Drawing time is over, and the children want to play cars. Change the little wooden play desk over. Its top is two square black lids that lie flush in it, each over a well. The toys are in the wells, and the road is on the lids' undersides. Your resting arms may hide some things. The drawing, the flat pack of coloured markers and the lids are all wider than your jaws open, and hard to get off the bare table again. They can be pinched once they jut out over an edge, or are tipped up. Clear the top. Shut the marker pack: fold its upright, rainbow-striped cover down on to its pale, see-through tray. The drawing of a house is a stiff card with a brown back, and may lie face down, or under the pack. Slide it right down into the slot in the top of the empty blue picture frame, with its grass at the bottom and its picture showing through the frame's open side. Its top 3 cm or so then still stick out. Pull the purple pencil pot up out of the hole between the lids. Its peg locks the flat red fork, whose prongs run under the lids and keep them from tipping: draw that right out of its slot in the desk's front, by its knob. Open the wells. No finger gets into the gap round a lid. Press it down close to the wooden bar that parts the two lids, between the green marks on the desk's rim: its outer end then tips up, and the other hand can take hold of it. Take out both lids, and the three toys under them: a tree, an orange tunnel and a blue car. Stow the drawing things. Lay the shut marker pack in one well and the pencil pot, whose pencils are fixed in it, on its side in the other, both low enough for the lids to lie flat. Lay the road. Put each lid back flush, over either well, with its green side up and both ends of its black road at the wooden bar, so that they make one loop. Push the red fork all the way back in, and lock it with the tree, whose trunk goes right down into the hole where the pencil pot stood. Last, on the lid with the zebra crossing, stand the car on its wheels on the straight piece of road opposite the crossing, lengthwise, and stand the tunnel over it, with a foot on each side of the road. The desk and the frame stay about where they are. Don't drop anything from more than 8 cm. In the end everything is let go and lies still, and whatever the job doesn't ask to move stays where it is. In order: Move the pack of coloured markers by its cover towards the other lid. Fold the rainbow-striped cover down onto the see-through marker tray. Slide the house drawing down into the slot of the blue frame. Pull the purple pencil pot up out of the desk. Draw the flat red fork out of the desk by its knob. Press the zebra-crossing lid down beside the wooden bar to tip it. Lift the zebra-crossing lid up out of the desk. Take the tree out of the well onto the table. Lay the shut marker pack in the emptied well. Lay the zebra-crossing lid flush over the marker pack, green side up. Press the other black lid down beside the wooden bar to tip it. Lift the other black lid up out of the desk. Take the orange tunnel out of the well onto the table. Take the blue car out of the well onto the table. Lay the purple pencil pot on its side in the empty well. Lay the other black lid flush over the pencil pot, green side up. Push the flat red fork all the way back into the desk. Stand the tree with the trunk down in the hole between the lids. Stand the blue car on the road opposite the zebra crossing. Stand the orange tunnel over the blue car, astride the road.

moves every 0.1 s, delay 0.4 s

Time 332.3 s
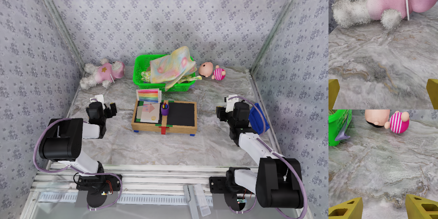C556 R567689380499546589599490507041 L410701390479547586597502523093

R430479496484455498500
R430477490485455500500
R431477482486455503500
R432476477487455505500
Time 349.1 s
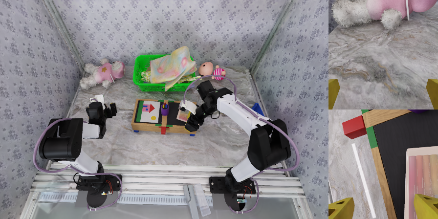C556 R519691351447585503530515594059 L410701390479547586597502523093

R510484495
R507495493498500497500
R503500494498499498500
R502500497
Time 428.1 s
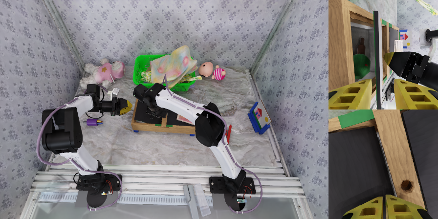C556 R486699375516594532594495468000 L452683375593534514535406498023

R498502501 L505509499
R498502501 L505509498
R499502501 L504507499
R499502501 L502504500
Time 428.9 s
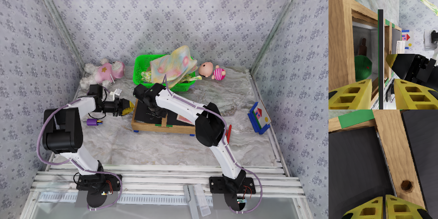C556 R486699375516594532594495468000 L454685375592536514536407499023

R498502501
R498502501
R499502501 L502502500
R499502501 L505503501
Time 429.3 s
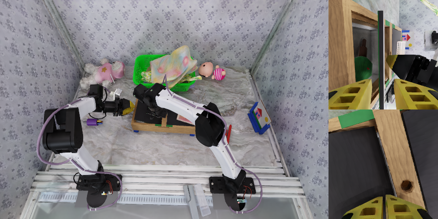C556 R486699375516594532594495468000 L454685376592536514536407499023

R499502501 L508504502
R498502501 L509504503
R498502501 L508504504
R498502501 L507503505
R499502501 L504503505
R499502501 L505502505
R498502501 L505503505
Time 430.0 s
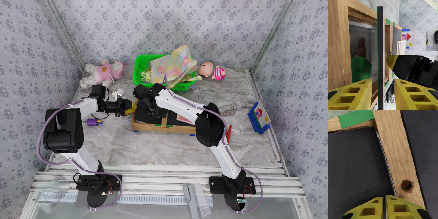C556 R486699375516594532594495468000 L457686375593536513536407499023

R498502501 L504504503
R498502501 L502503503
R498502501 L500503503
R498502501 L500503502
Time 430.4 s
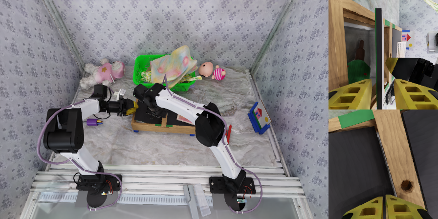C556 R486699375516594532594495468000 L459687376593536513536407499023

R499502501 L500503502
R498502501 L500503501
R498502501 L500502501
R499502501 L500502501
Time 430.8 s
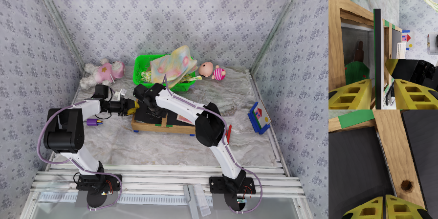C556 R486699375516594532594495468000 L460687376593535513536407499023

R498502501 L500502500
R499502501
R498502501
R498502501
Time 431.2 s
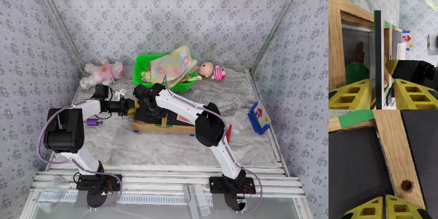C556 R486699375516594532594495468000 L460687377592536514536407499023

R499502501 L500501500500500499478
R498502501 L500501500500500499478
R499502501 L500500500500500499493
R498502501
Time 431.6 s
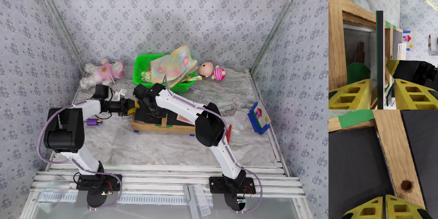C556 R486699375516594532594495468000 L460687377592536514536407499023

R498502501 L500500500500500500495
R498502501 L500500500500500500495
R498502501
R498502501
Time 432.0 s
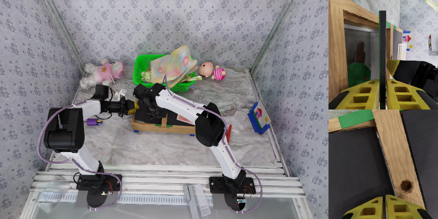C556 R486699375516593532594495468000 L460688377592535514536407499006

R498502501
R498502501
R498502501
R498502501
R498502501
R498502501
R498502501
R498502501
R498502501
R499502501
R498494500
R499488501
R499476500499497500500 L499499500
R504466497498494499500 L498499500
R509468493495483497500 L494494499
R516475489492472494500 L489489498
R521483486491463493500 L483482496
R522481487493457495500 L478476495
R519475487497453498500 L474468493
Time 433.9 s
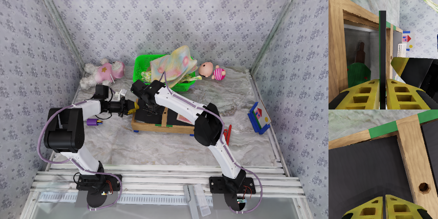C556 R481693378508593536595503470000 L460688377593535514536407499006

R511466490501451503500 L474461490
R506463491504449505500 L476456488501501499495
R505465491506448505500 L478453486501501499495
R506468490509448505500 L480457485500495505495
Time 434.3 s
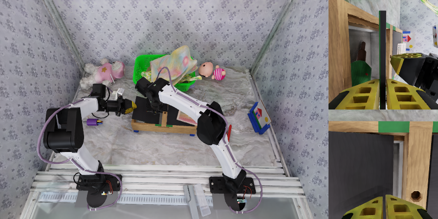C556 R484695376503596529600496502000 L456685377592537514537407500006

R506469489511448505500 L481462486498490511495
R505469489511456506500 L478468490498480517495
R503469491511463506500 L474472498498472519495
R503472491508475505500 L466480506500462517495
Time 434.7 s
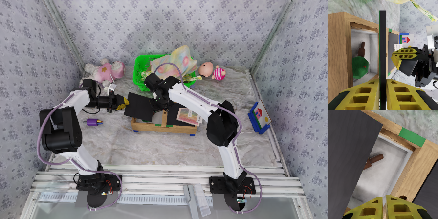C556 R486691375487595529589499545000 L448677377591539516539408501006

R503475490505484504500 L460488513502456514495
R504477490503491503500 L455485518506451508495
R506478489502494503500 L451474523512448504495
R507478489501496503500 L448459523519447498495
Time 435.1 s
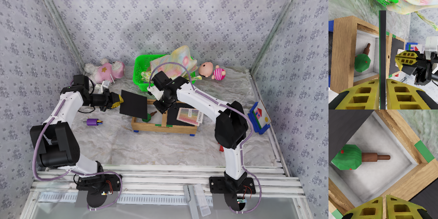C556 R487689373473592528565496576000 L443670374579553530553416509006

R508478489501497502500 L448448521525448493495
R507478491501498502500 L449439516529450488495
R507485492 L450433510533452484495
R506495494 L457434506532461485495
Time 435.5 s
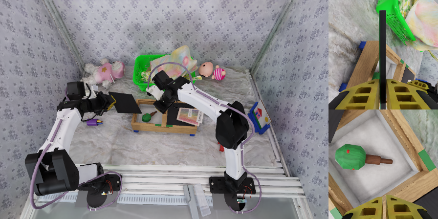C556 R486689373469591528558495581000 L433671375554561559552422533006

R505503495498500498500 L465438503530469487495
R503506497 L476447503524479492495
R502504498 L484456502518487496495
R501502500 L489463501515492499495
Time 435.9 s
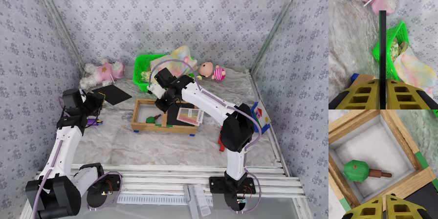C556 R487682372465589530557495582000 L421664376525545586528412538006

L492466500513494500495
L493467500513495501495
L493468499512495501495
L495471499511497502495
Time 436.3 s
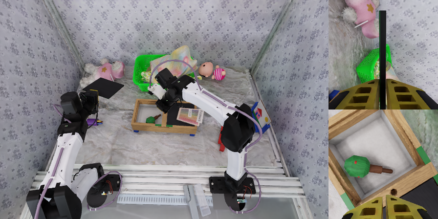C556 R488683370467590528556495582000 L416658377512533593513406532006

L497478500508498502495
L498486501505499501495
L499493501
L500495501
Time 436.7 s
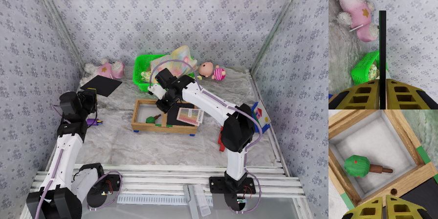C556 R488683370467590528556495582000 L415655377509528596511404527006

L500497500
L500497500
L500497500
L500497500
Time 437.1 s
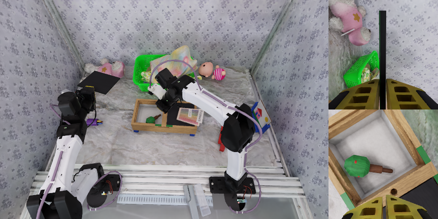C556 R488683370467590528556495582000 L414651377507523597512403522006

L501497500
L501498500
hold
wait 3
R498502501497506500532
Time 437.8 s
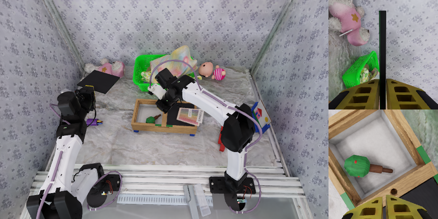C556 R488683370467590528556495582000 L414650377507522597512403521006

R497503500495511501532
R495506500490522501520
R493509500486532501500
R491510500484539501500
R491511498484543501500
R492510496484545500500
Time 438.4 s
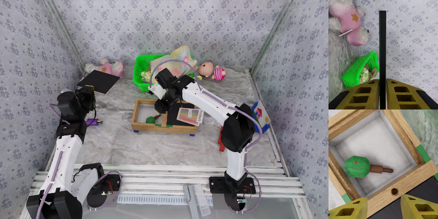C556 R488683370467590528561498579031 L414650377507522597512403521006

R493510496485547500500
R494511497486548499500
R496512495486549498500
R497513495488549498500
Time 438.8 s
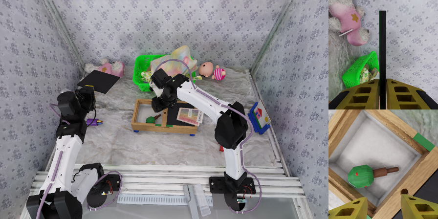C556 R485685372473593525584510554031 L414650377507522597512403521006

R499513494489549497500
R500513493490549497500
R499513494491549497500
R500514493493549496500
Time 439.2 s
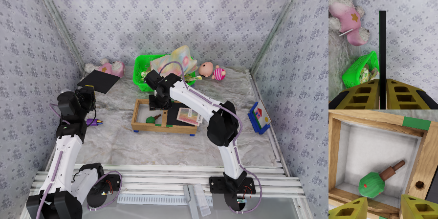C556 R481688373482596521598516512031 L414650377507522597512403521006

R501514493493549495500
R503513493495541495500
R505511493496534495500
R508508494497523494500
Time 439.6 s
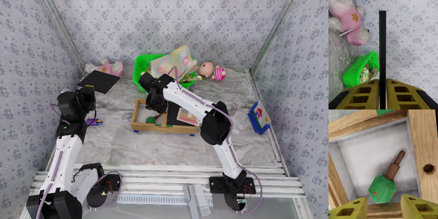C556 R479690374489598519593517466031 L414650377507522597512403521006

R507506496499514494500
R506505497499508494500
R506506496499504494500
R505506495499503494500
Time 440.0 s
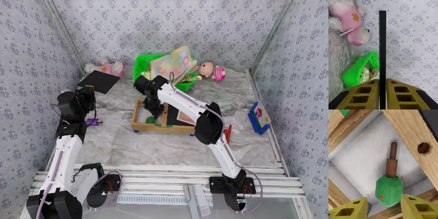C556 R479693374495599516574514434031 L414650377507523597512403522006

R505506496500502494500
R504505496500501495500
R504503497500501496500
R503501499
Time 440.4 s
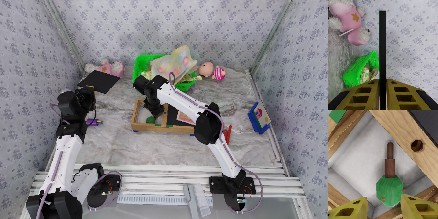C556 R479693374497599516568513428031 L414650377507523597512403522006

hold
hold
hold
hold
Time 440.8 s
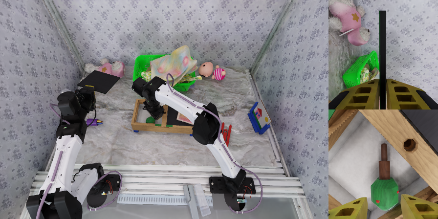C556 R480695373502599515568510427031 L414650377507523597512403522006

hold
R499507501
R498513502500501501500
R498522504
R497528505500502501500
R495525507501502502500
R494521509501502503500
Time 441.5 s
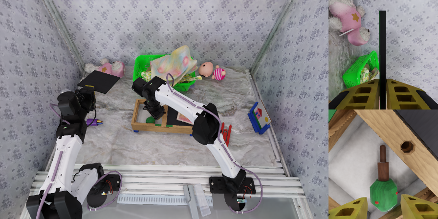C556 R481695373503599515567509427031 L414650377507523597512403522006

R496519509501501503500
R498520508
R499521506
R501519505
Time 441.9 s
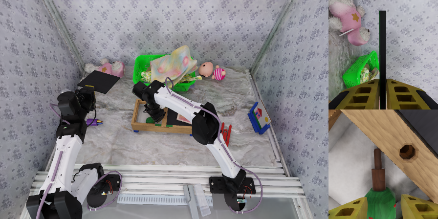C556 R481701373504599514567508426031 L414650377507523597512403522006

R502519504
R503519504
R504519504
R505518503
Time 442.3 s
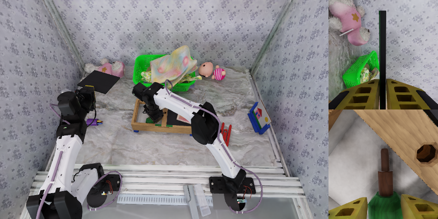C556 R479704374502599516566511426031 L414650377507523597512403522006

R505516503
R506515502
R506514502
R506513502
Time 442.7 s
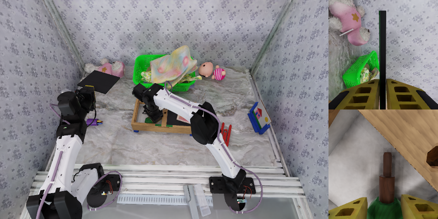C556 R479705375501599517566512426031 L414650377507523597512403522006

R506513502
R507512501
R507511500498501498500
R508509499497501498500
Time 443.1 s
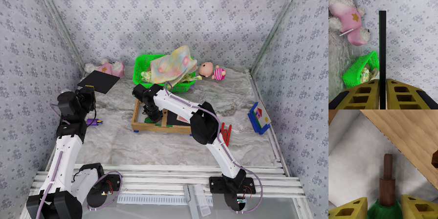C556 R478706375501599517566512426031 L414650377507523597512403522006

R508508498497500497500
R509507497497500497500
R509507497497500497500
R508507497497500497469
